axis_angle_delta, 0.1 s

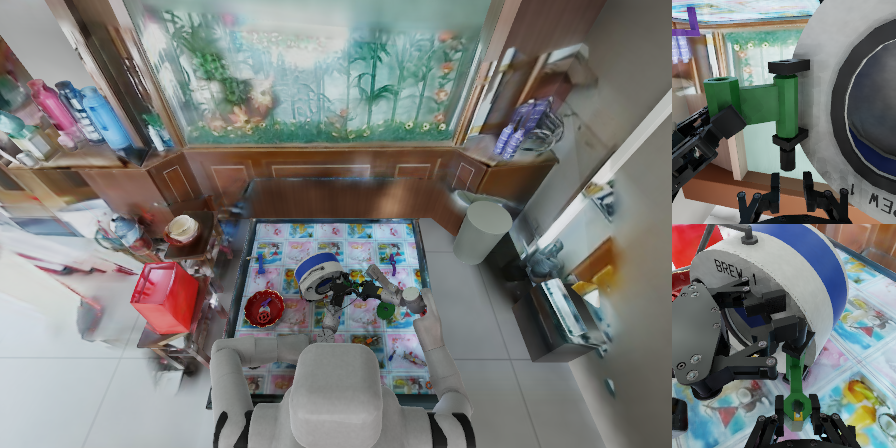R 518 -70 117, 44 74 -50, 86 -51 0, 24. L 527 -16 188, 97 -25 2, 25 97 0, 22. Camera -72 14 1237, 64 0 -77, 2 -100 1

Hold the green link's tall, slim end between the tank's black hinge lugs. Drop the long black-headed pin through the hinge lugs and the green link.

right position: -1.0 0.7 -0.1; rotation: 0.06 0.05 -1.00 9.0; gripper: 0.0
left position: -1.0 0.9 2.4; rotation: -0.01 0.85 0.52 3.0; gripper: 2.4
